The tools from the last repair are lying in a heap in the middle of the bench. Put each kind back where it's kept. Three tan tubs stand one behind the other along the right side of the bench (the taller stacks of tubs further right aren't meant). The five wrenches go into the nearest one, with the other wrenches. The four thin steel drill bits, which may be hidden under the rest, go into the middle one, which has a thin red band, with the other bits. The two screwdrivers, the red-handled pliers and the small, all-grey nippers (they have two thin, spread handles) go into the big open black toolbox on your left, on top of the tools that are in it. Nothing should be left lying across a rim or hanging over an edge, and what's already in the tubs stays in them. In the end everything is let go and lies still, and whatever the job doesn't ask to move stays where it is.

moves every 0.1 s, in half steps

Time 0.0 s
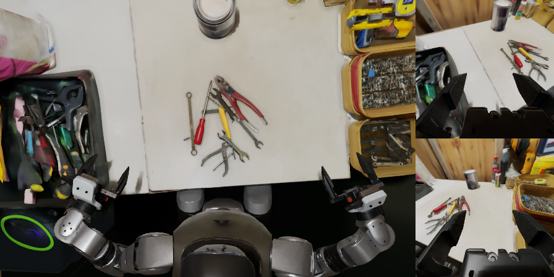C597 R566674223461525589592507538083e554678155 L428675220530559575593497464082e430672156

R472474517510490507460
R444446535521480515460
R417428542526470522467
R407426538523464525486
R410440526514466522495
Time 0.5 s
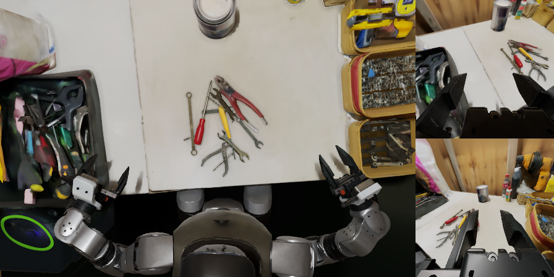C597 R553662231446507584584511553037e556680162 L428675220530559575593497464082e430672156

R414450519507468521500
R421462515503472520500
R420470514499470518500
R415478515493470518500e510502547
R425484511492474514500e510498538
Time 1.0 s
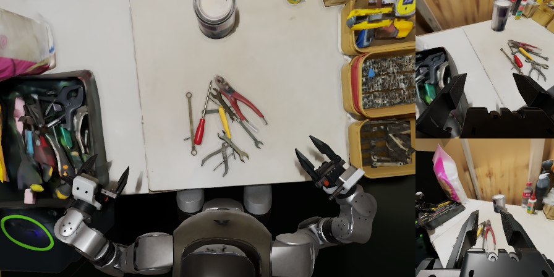C597 R537654235431497572570520568037e557682174 L428675220530559575593497464082e430672156

R422494511486474511500
R421500512482474510500
R418512515477476506500
R421522512475478503500e503494537
R427532515472482500500e507492524
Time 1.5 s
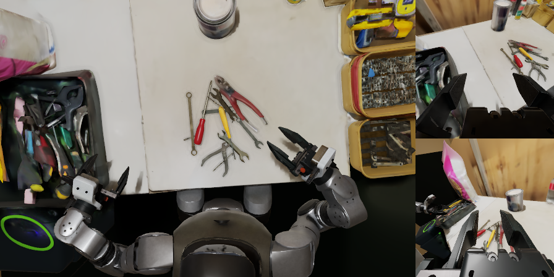C597 R523655239422502563560532573037e557682184 L428675220530559575593497464082e430672156

R428532513473484499500
R431532516475488497500
R434538516474488495500
R434546516473490490500e506488528
R435550518472492489500e509486525
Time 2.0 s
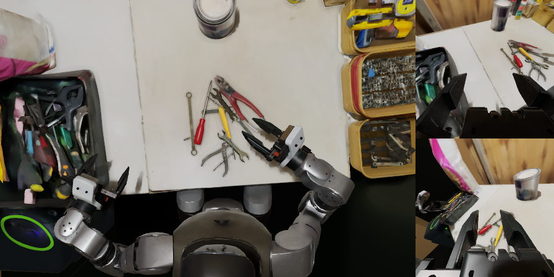C597 R510664243419518556558543569037e557681191 L428675220530559575593497464082e430672156

R435552518473496488500
R434552516473496488500
R436558513473498482500
R438562509476500479500
R455542506483500486500
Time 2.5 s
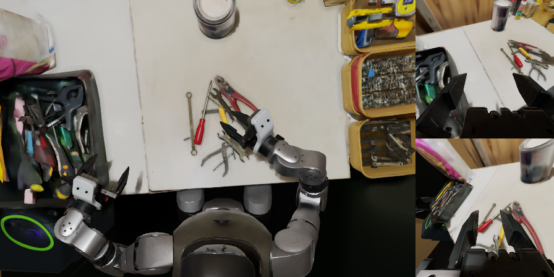C597 R498677247424540551565548559037e554680198 L428675220530559575593497464082e430672156

R456544502484500482500e478498526
R453548505483502478500e471496530
R455538500486500483500
R453546496486502480500
R455552495487502473500
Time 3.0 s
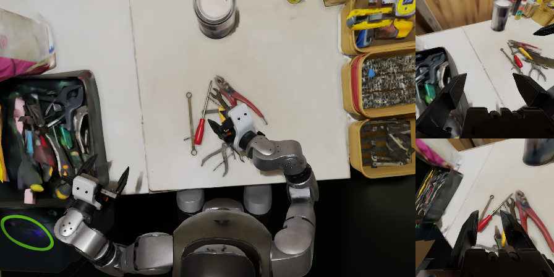C597 R490689248433558547574544551037e548681202 L428675220530559575593497464082e430672156

R456540496490502476500
R462546493491504469500
R457548489491504466500
R463536489495502473500
R467530488498500473500e448500505
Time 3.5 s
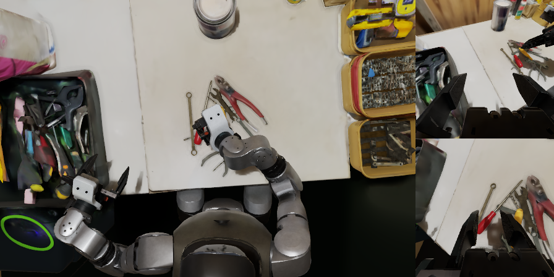C597 R481700245448575542583532546037e537681206 L428675220530559575593497464082e430672156

R467524488503500475500e446500501
R460520483503496475500
R479514493504498479500
R477508495504496484500
R479506496506496489500
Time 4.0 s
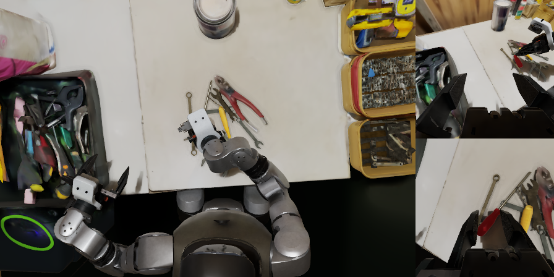C597 R477706242463583541588517545037e528681206 L428675220530559575593497464082e430672156

R476504496506496491500
R482500499506496494500
R486498503506498497500
R490498507
R490498507
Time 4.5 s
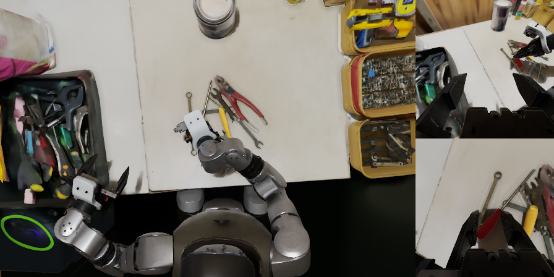C597 R475709242466585541588513545037e527681206 L428675220530559575593497464082e430672156

R493498507503500500500
R497500509
R494496506
R490492504
R490490504
